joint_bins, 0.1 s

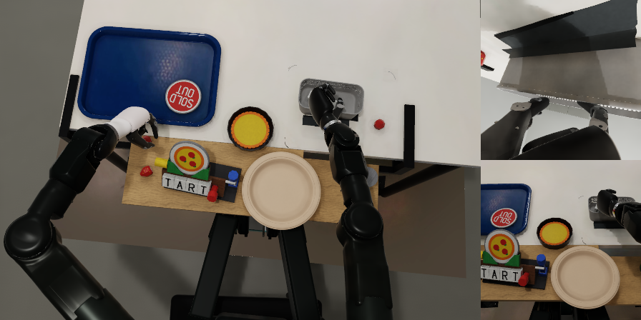R joints -72 -10 75 81 -85 -7 -14, 702 -168 57, 66 -51 -55, 49 85 -21, 37, tips 0 98 183, 1 148 181, -8 100 123, -30 101 120, -51 110 120. L joints -72 64 -80 20 -15 -3 -29, 498 314 136, -27 -48 -83, 96 -8 -27, 21, tips 12 112 183, 12 148 184, 14 106 127, 37 110 123, 59 116 121. Camera 226 54 1233, 22 2 -98, 9 -100 0

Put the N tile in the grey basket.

128 128 128 128 128 128 128 152 128 128 128 128 128 128 128 128 128 128 128 128 128 128 128 128 128 128 128 128 128 128 87 128 128 128 128 128 128 128 128 128 128 128 128 128 128 128
